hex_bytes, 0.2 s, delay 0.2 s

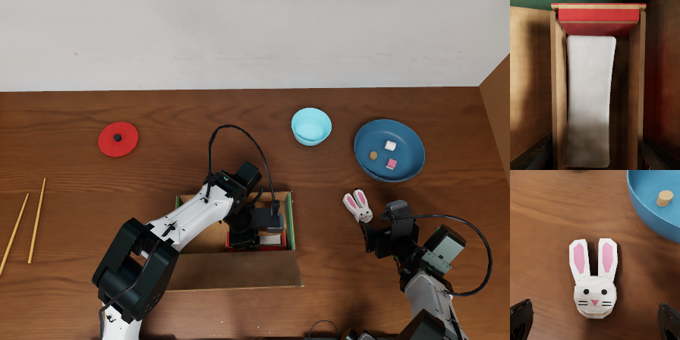R 316 820 229, -24 58 78, 96 0 29, 80. L 8 865 187, 38 88 -29, 1 -32 -95, 47. Camera 896, 1 91 41, 100 -1 0

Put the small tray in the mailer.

8008008008008008001FF8088098067FA7F57DA532
